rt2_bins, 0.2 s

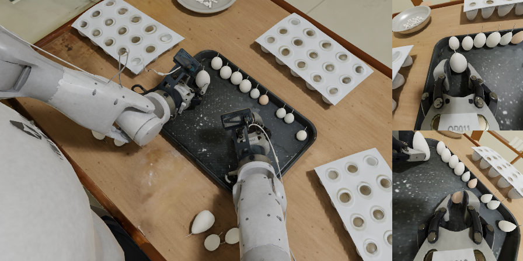R 557 16 25, 68 67 -29, 73 -61 31, 23. L 552 187 29, 93 7 -36, 4 -99 -10, 37. Camera 128 -224 859, 33 33 -88, 71 -70 0

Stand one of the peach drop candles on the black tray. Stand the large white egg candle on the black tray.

0 128 128 126 128 128 128 217 128 128 126 128 128 128 188
